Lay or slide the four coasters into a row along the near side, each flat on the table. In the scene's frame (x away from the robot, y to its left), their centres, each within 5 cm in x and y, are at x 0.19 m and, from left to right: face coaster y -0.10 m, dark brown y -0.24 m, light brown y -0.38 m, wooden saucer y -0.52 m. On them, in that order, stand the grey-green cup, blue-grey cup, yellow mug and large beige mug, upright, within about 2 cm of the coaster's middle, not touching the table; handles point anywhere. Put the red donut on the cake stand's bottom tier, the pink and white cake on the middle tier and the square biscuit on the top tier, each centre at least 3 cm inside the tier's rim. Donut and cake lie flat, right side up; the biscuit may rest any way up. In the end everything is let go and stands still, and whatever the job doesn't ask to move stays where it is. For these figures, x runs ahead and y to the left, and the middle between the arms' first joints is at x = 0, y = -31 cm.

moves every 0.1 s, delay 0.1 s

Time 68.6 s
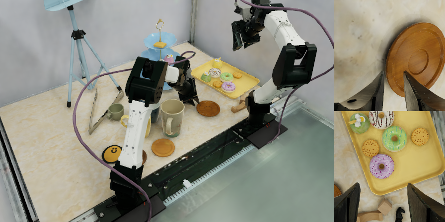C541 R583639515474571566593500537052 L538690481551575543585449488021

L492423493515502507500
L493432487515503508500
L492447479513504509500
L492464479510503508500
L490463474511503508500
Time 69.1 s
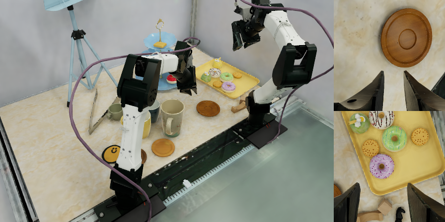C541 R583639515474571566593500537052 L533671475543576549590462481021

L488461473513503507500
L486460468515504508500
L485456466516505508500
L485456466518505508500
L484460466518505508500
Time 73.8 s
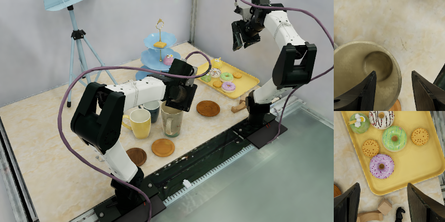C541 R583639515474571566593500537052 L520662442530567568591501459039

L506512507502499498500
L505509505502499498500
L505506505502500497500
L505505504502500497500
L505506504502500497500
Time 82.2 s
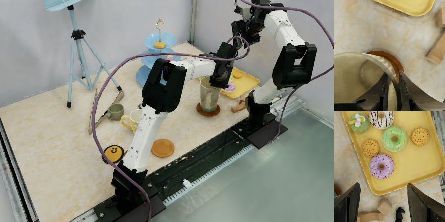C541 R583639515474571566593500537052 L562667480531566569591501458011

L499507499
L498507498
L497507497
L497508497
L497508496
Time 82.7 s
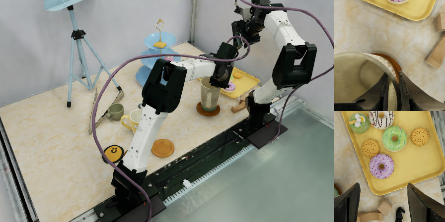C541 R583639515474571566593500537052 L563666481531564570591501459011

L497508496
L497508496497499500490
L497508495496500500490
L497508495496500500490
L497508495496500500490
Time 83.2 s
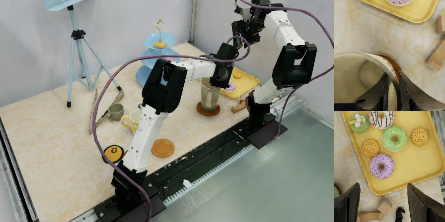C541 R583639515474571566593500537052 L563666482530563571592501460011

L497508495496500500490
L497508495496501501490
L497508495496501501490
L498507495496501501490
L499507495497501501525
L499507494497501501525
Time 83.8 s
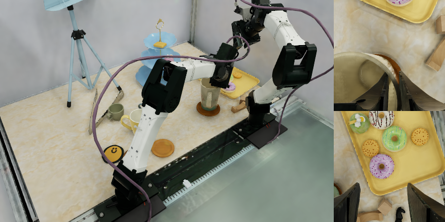C541 R583639515474571566593500537052 L563666482531563571592500460012

L499506495497501502523
L497501499
L498497502
L498495503
L499494504
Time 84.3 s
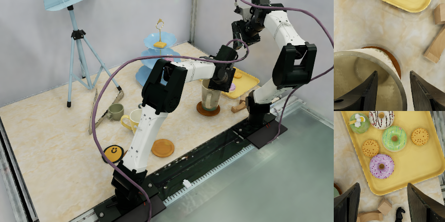C541 R583639515474571566593500537052 L563669479531567567591498459035

L503473509505500499500
L507452513508500496500
L506445511507500497500
L502451506505500499500
L495463500501499502500
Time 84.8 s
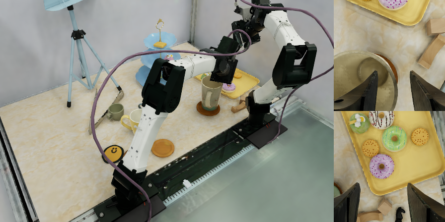C541 R583639515474571566593500537052 L564658481534563570591497459035

L491470498499499504500
L484476501498498504500
L479482504498498504500
L472503497497498505500
L466515490496498506500
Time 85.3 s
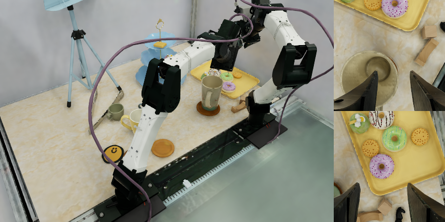C541 R583639515474571566593500537052 L562645481533563570592497460035

L465517479497498504500
L469502475
L473488476506499496500
L476482480508498494500
L477486482508497494500
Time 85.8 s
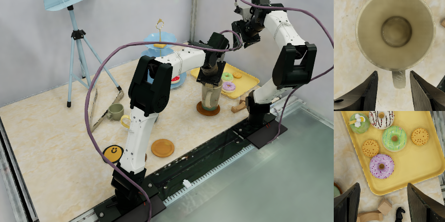C541 R583639515474571566593500537052 L547657469524574563593502462035

L477494482507497495500
L477501480505497496500
L476502479505496497500
L476501480505495496500
L476500480506495496500
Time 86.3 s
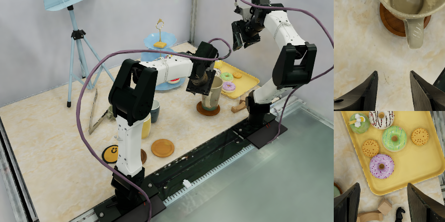C541 R583639515474571566593500537052 L537660457524574563593502463035

L476501479506495496500
L475502479505494496500
L475504479505494497500
L476505479505494497500
L475508478504494497500
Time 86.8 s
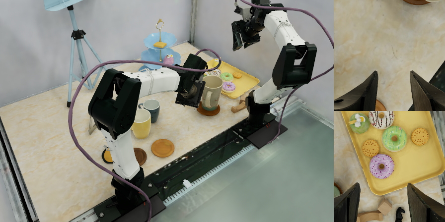C541 R583639515474571566593500537052 L527664446523574564594501466035

L475509478504495497500
L476509478504495498500
L475510478504495498500
L475511478503494498500
L475513477503494498500
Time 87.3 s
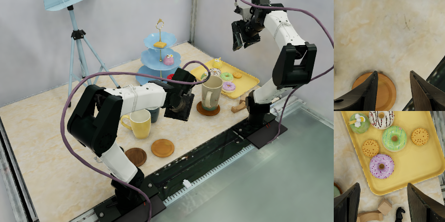C541 R583639515474571566593500537052 L516669433521574564595501469035

L475514477502494499500
L475516477502494499500
L481512485501495500500
L482513486501496500500
L484513488500496501500
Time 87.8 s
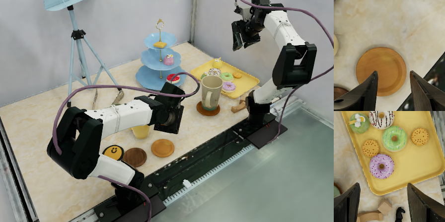C541 R583639515474571566593500537052 L508674423520572566596499472035

L483516487500496501500
L488511492500496501500
L490510495500496501500
L490510496500497501500
L489512495500497501500
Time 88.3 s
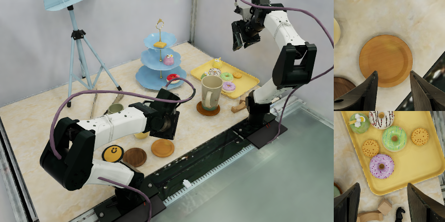C541 R583639515474571566593500537052 L504677419519573566596499474035

L490511495500497501500
L493509496
L494511498
L494512499
L495512500
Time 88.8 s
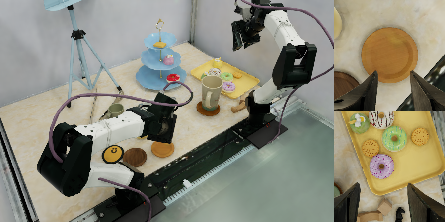C541 R583639515474571566593500537052 L502679417518573566597499474036

L497508502
L499504504
L500502505503498499500
L500502505503499499500
L500502505503499499500
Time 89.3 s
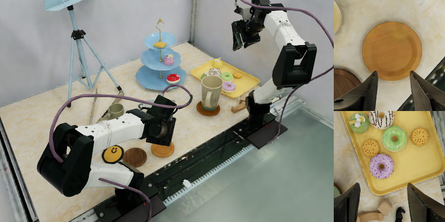C541 R583639515474571566593500537052 L501681416517574565597500475036

L499501504503498499500
L500500504
L500499504
L500499503
hold
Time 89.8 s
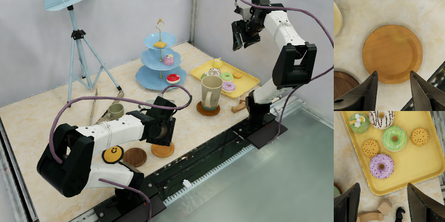C541 R583639515474571566593500537052 L501682417517573567597500476036

hold
L499502499
L499502499
L500501499
L500500499
hold
L499510501
L499519503
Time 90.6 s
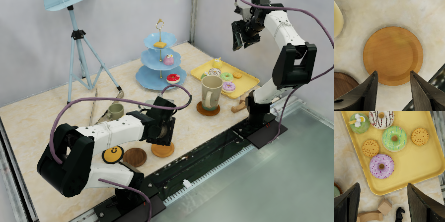C541 R583639515474571566593500537052 L501682417516572567597500477036

L498527504
L500527506500500500500
L504518507
L507512508503502498500
L507507507503502497500
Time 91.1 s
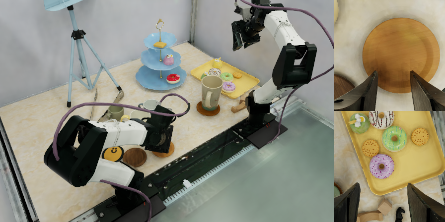C541 R583639515474571566593500537052 L499692417513575565598501480036

L505507505502502498500
L504510503
L504512502499503500500
L508507508499503500500
L512502513499504500500
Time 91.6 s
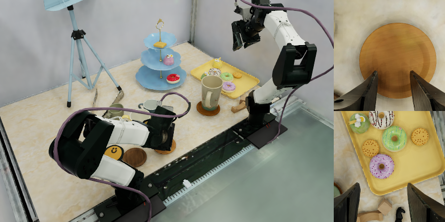C541 R583639515474571566593500537052 L501692421515570570598499480036

L514504516497504501500
L516505519496504501500
L518507523495504501500
L519508524495504501500
L521509525495505501500
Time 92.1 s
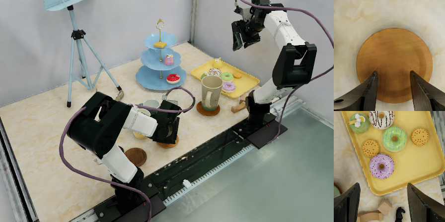C541 R583639515474571566593500537052 L506692431514569571598500481036

L521510524495505501500
L521510524494505501500
L521511524494505501500
L521511523493505501500
L521512523493505501500
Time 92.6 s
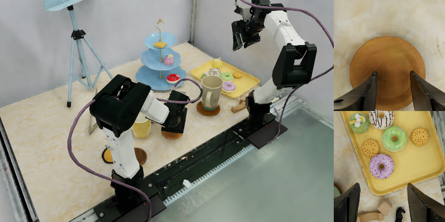C541 R583639515474571566593500537052 L514692445514568572598501480036

L521512523493505501500
L520512523493505501500
L519510520493505502500
L517509518492504502500
L512498510492504502500
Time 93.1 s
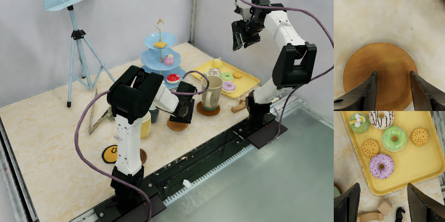C541 R583639515474571566593500537052 L522692458516568572598500479036

L508486505493504502500
L504476498494503502500
L503466499496503501500
L503468499498503500500
L503473499500503499500
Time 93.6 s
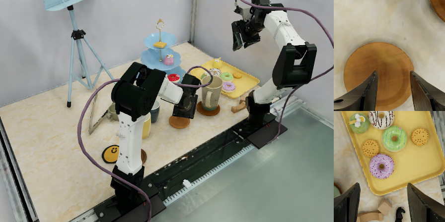C541 R583639515474571566593500537052 L524690460514573567597502477036

L503480499500503498500
L504486500500503498500
L504486501500503498500
L505485503501502498500
L504484504502502498500
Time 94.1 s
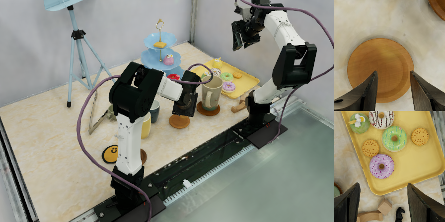C541 R583639515474571566593500537052 L523688459514574565597502477036

L504486504502501498500
L502492502
hold
L499503499
L499503499
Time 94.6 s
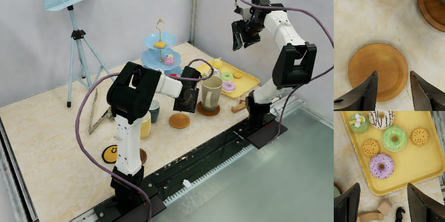C541 R583639515474571566593500537052 L525683460517573566597499476036

L499503500
L499503500
L500503500
L500503500
L500503500
L500503500
L500503500
L495494496498500500500
L489486492496501501500
L479478485494501501500
L473468481493502500500
L470463477493502499500
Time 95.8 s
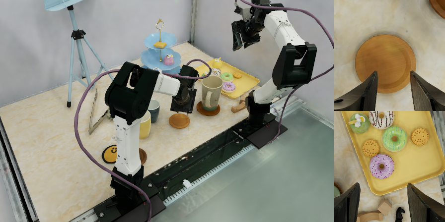C541 R583639515474571566593500537052 L521681458516576563597500476036

L469466474491503500500
L468474470489503501500
L467479467487504502500
L466481465487504502500
L467480465487505501500
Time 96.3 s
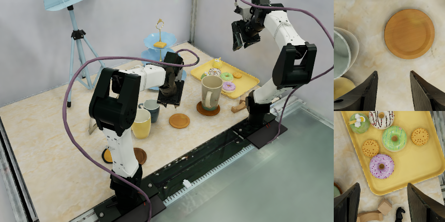C541 R583639515474571566593500537052 L508669451516581556597498476036

L467479465487505501500
L469480466488505501500
L479487471490505500500
L482490472490505500500
L485492475491505500500
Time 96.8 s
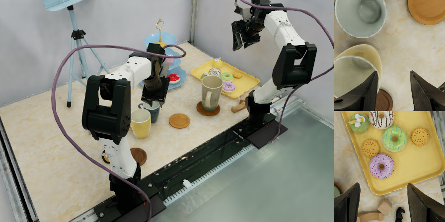C541 R583639515474571566593500537052 L495662444515587548597497476036

L484491478492504500500
L489492483495503500500
L492492484496503499500
L493494486497503499500
L492494487497502499500
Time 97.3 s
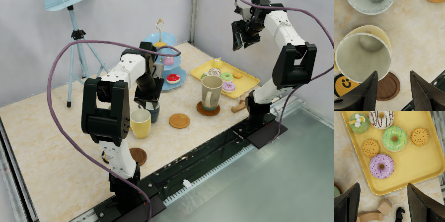C541 R583639515474571566593500537052 L489660438515590540596496473036

L493494488
L495494489
L497497491
L498501493
L499504494
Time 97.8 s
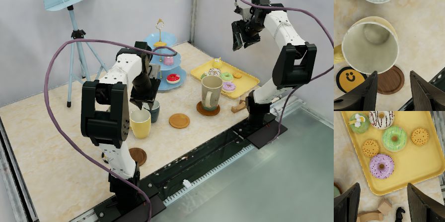C541 R583639515474571566593500537052 L486659436515591539596496473036

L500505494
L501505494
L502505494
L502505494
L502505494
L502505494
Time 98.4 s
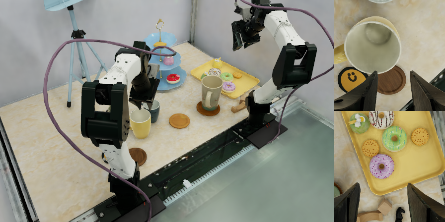C541 R583639515474571566593500537052 L485659436515591539596496473036

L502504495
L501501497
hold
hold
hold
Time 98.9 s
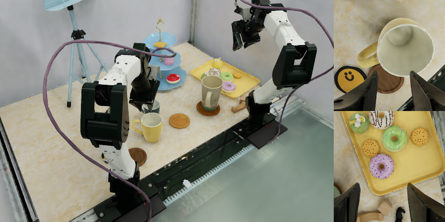C541 R583639515474571566593500537052 L486660435516591538596495472036

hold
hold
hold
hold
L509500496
